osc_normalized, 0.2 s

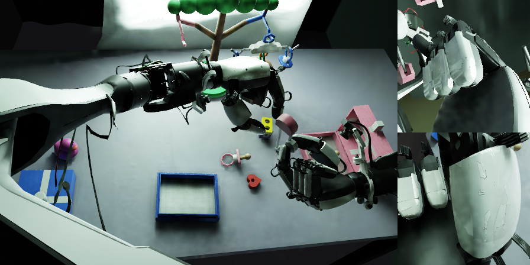R 319 -56 165, 75 63 20, 58 -78 25, 9, tips 16 89 75, 15 53 79, 21 74 13, 40 72 5, 56 71 -7. L 359 -17 185, -68 -63 -37, 58 -78 25, 28, tips 26 -96 78, 27 -42 80, 20 -73 15, 36 -72 4, 53 -71 -8. Camera -5 209 702, 54 -14 -83, -9 -99 11

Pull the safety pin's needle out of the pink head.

[0.000, 0.000, 0.000, 0.000, 0.000, 0.000, 1.00, 0.000, 0.000, 0.000, 0.000, 0.000, 0.000, 0.000, 0.000, 0.000, 0.000, 0.000, 0.000, 0.000, 0.000, 0.000, -0.012, -0.002, -0.008, 0.001, 0.006, -0.002, 0.49, 0.000, 0.000, 0.000, 0.000, 0.000, 0.000, 0.000, 0.000, 0.000, 0.000, 0.000, 0.000, 0.000, 0.000, 0.000]
